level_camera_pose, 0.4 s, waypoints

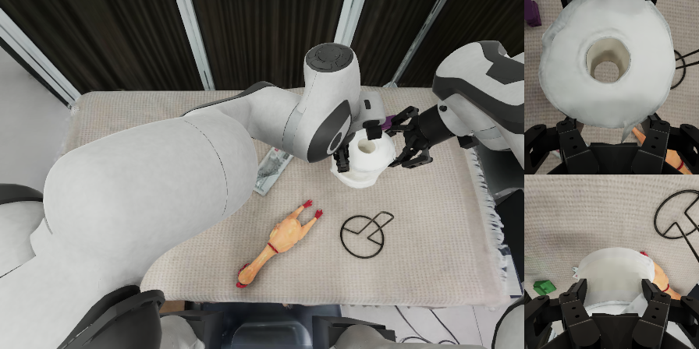R 289 643 341, -49 87 0, 4 3 -100, 63. L 173 646 331, 25 97 0, 5 -1 -100, 63. Camera 888, -3 92 40, 100 3 0
R572661335451587500504503400063 L543662333525597500505499400063

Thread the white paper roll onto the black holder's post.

R575634316450587498504500400063 L550635316525597500504499400063
